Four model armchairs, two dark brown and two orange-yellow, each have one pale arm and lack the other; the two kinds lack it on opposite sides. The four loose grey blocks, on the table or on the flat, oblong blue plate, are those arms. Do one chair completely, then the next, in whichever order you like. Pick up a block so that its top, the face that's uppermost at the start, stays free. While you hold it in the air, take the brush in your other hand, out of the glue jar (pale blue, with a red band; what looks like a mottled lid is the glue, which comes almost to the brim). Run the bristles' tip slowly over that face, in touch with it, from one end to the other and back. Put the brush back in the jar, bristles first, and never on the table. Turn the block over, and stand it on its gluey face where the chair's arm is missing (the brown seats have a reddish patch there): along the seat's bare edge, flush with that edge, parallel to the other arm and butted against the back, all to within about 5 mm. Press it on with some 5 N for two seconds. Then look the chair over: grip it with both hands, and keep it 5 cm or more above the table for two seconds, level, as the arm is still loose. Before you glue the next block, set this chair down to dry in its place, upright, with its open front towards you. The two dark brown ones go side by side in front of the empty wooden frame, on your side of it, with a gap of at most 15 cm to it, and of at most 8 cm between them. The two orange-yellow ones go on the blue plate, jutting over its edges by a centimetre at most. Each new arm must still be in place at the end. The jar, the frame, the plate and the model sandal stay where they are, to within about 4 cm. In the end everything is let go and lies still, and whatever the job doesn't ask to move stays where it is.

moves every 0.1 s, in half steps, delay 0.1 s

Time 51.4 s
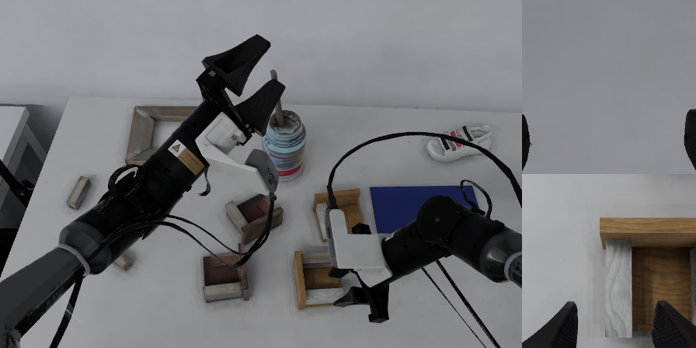C556 R536675314449586497496501600040 L508596357567468567523595522084

R494488496 L513488485507510492500
R494488496 L513488485507510492500
R496488496 L513488485507510492500
R496488496 L513488485507510492500
R494488496 L513486485507510492500
R496488496 L511488487507510492500
R496488496 L507492492506508494500
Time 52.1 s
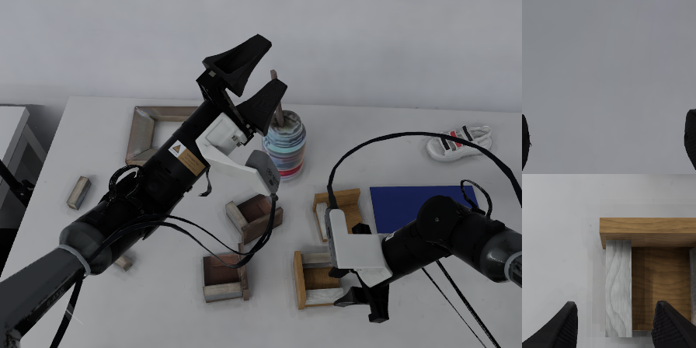C556 R536675314449586497496501600040 L508595356567466566524594523084

R496488496 L508496494506506496500
R496488496 L506498496504504496500
R496488496 L506498498504504496500
R496492496 L506498498504504496500
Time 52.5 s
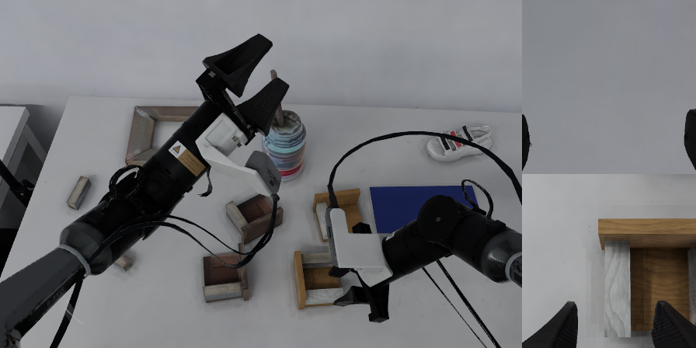C556 R536674315449586498497500600040 L508594356568465565525594524084

R496494494 L506498498504504498500
R498498494 L506498498504504496500
R498498496 L506498498504504496500
R498498496 L506498498504504496500
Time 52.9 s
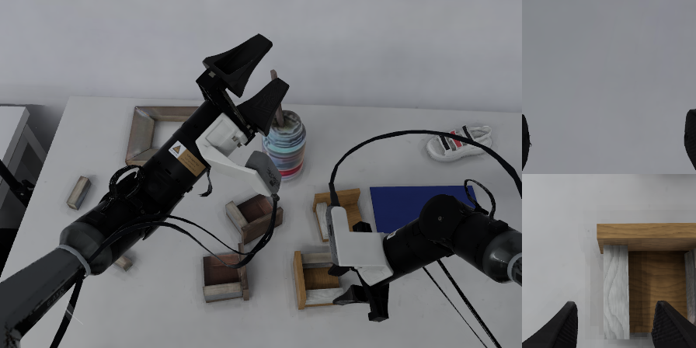C556 R535674315448585498497501600040 L509594356568465565525594524084

R498498496 L506498498504504496500
R494508494496498500500 L506498498504504496500
R490518495498496498500 L506498498504504498500
R482534495 L506498498504504498500
R476548495498496496500 L506500498
R474552496 L504502500
R476550495 L504502500
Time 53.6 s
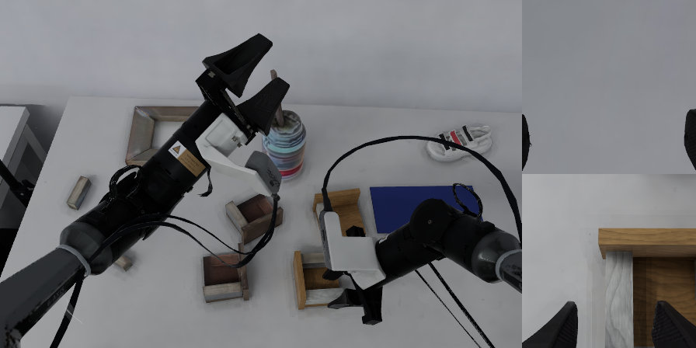C556 R533679314449586496495502600040 L509593355568464564526593524084

R482538497 L506500500
R486528497 L506502500
R492518497 L504502500
R494512496 L504502500
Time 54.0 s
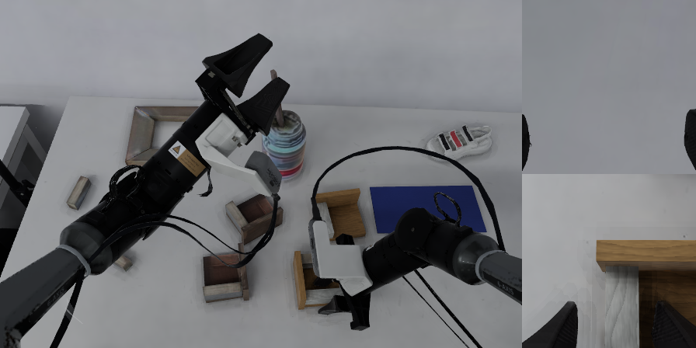C556 R530683314449586496496502600040 L509593355568464564526593525084

R496508496500498498495 L504502500
R498508496500498498495 L506502500
R498506496500498498494 L504502500
R498506496500498498494 L504502500
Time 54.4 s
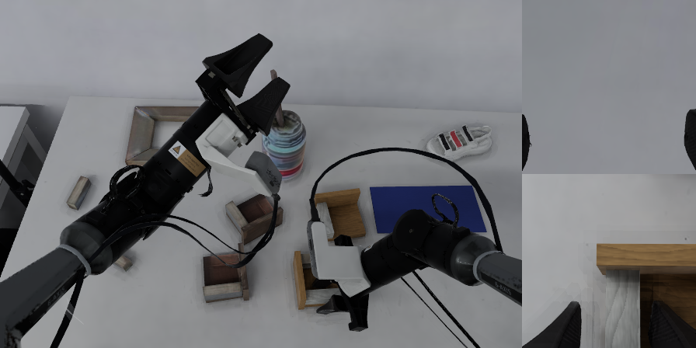C556 R530683314449586497496502600035 L509593355568464564526593525084

R498506496500498498494 L504502500
R498506496500498498494 L504502502
R500508496500498498494 L504502502
R500506498500498498494 L504502502
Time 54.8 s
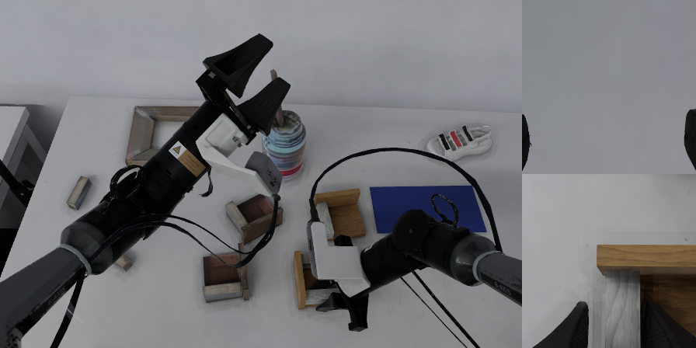C556 R530683314449586497496501600027 L509593355568464564526593525084

R500506498498498498494
R500506496498498498494
R500506496498498498494
R500504496498498498494
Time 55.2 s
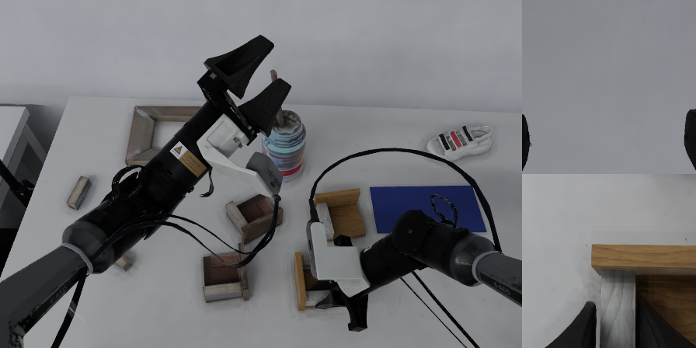C556 R530684314449586497496501600017 L509594356568464563527593524084

R500504496498498498494
R500504496498498498495 L500496498
R500504496500498498495
R500496498500496498507
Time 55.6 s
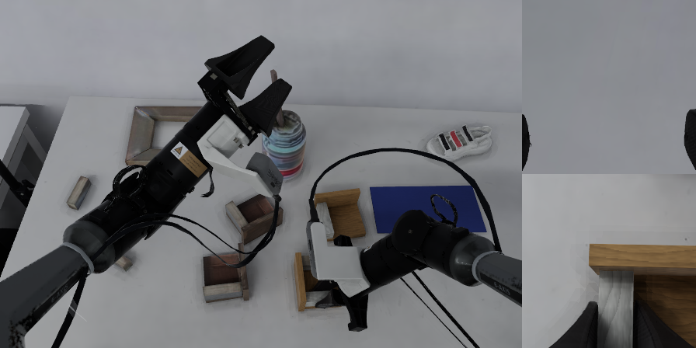C556 R530684314449586497496501600017 L509594356568464563527593525084

R500488498
R500474502500498500500
R500462504500502500500
R507444516502512500500
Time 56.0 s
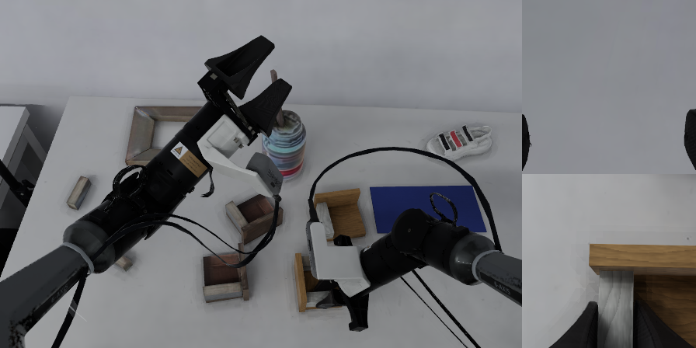C556 R530683313450586495495502600017 L509594356568464563527593525084

R512430527504522500500
R523420543504536500500 L508512500498502502500
R529414552504548500500 L516528499494504504500
R542410562506560502500 L532560494489508509500
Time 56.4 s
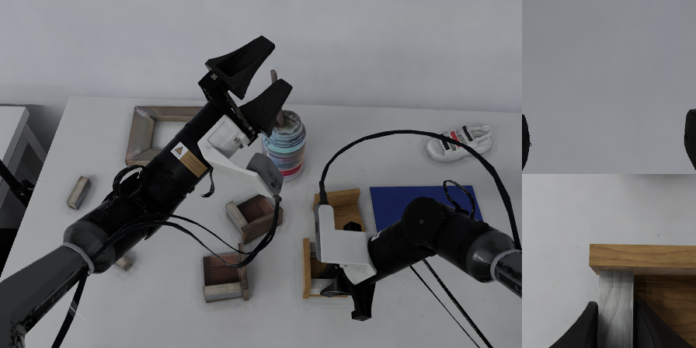C556 R533672317451587503511502599017 L510595355569464563526593524084

R550408565508568502500 L544588491483510515500
R560406562508572502500 L555622483477514521500
R568404560508574502500 L561642476476516526500
R573406552510572501500 L566644464476520526500
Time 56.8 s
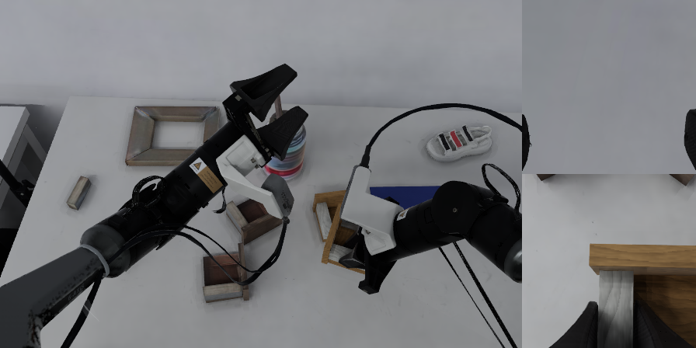C556 R541660324456588520545503589017 L518609352576476560520597513084

R577408547510572501500 L567640454480522525500
R571418540512562503500 L575622443487526523500
R564426534512554503500 L580608437495532520500
R548442529512540501500 L580586435501534516500
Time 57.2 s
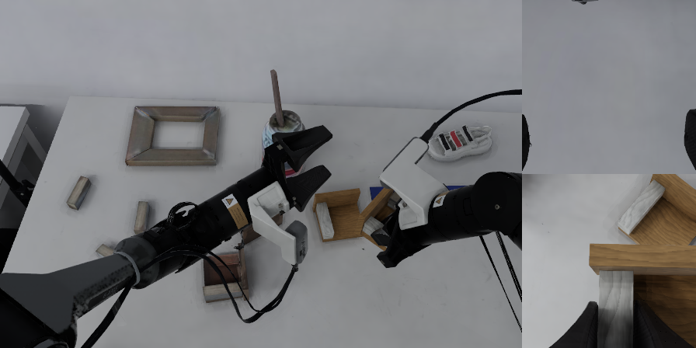C556 R550650326465588531571503571017 L529628346585491552510600502084

R536452528514530501500 L576570433505534512500
R524462527514518501500 L557546446506528508500
R514470529516512501500 L540526461506520504500
R510474529516506499500 L519506479506510500500
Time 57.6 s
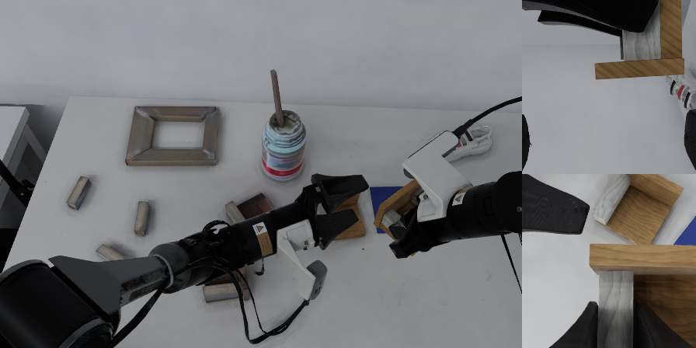C556 R554646326469588535580504560017 L540641336593498536502600501084

R508474530516506499500 L507498490506504498500
R506474530516504499500 L502492496
R506476530516504499500 L500492498
R506474530516504499500 L500492498
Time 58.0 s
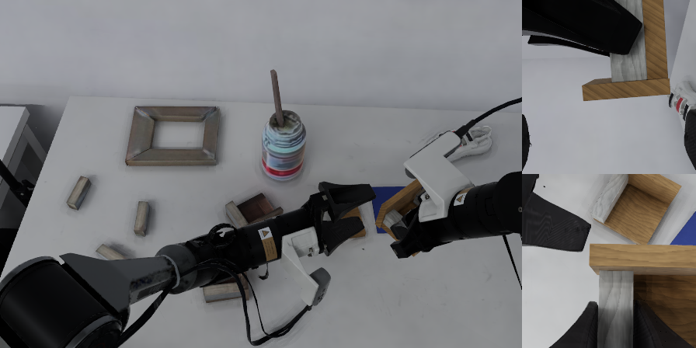C556 R555646326470589535580504560017 L542642334594497533502600502084

R504474532516504499500 L500492498
R504474532516504501500 L500492500
R504476530516504501500 L500492500
R504476530516504501500 L500492500
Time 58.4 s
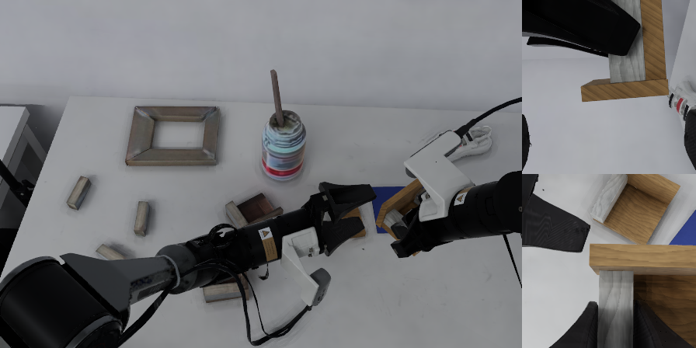C556 R555646326470589535580504560017 L542642334594497533502600502084

R504476530516504501500 L500492500
R504476530516504501500 L498492500
R504476530516504501500 L498492500
R504476530516504501500 L498494500
R504476530516504501500 L498496500
R504478528514504499500 L498494500
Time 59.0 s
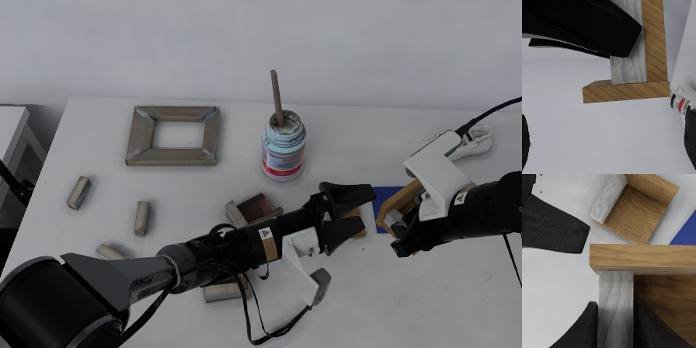C556 R555645327470588537580503559017 L542642334594497533502600503084

R503482522512502499500 L498496500
R503490514506502500500 L498496500
R502494508 L498496500
R502496508 L498496500
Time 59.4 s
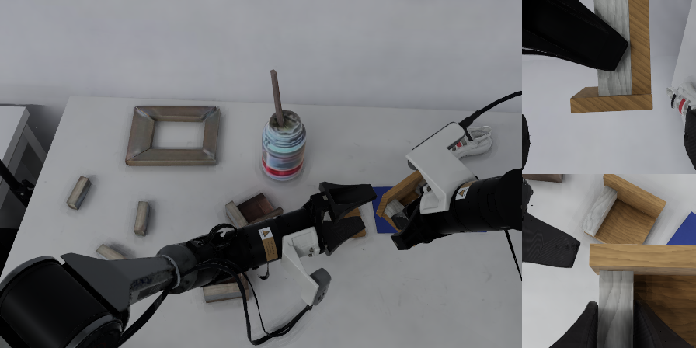C556 R555644329470587540581501559017 L542642334594496533503600503084

R502496508 L498496500
R502496506 L498496500
R502496506
R500496506
R500496506
R500496506
R500496506504500500490 L506498508498500500500
R500496506 L515500513496498500500
R500496506 L531498522
R500496506 L546502527494498502500
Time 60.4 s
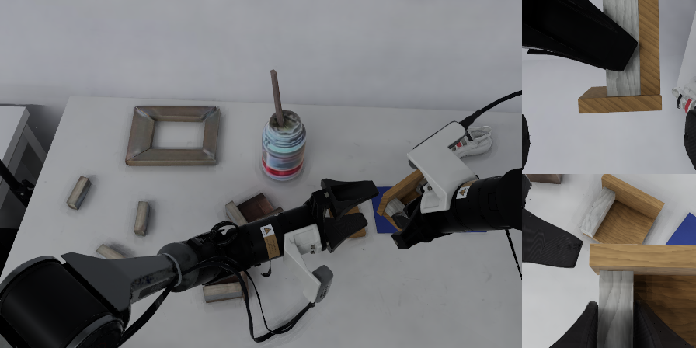C556 R555644329470586540581501559017 L544640335594495533504600504084

R500496506 L550504527494498502500
R500496504 L548504523
R500498504 L535504518
R500496506 L525502512
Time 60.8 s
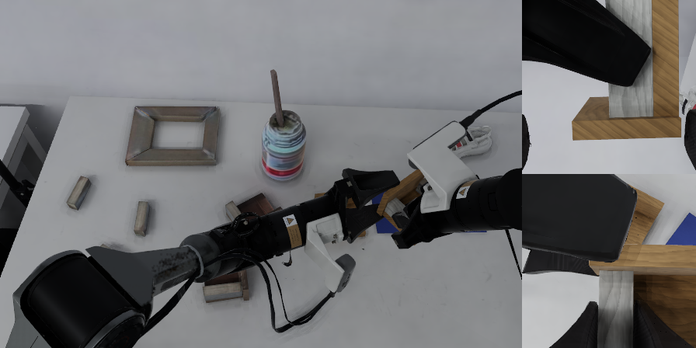C556 R555644329470586540581501559017 L552640339594496533504600503084

R500496506 L514502507
R500496504 L506502506
R500498504 L502502504498498502460
R500498504 L502502504498498502460
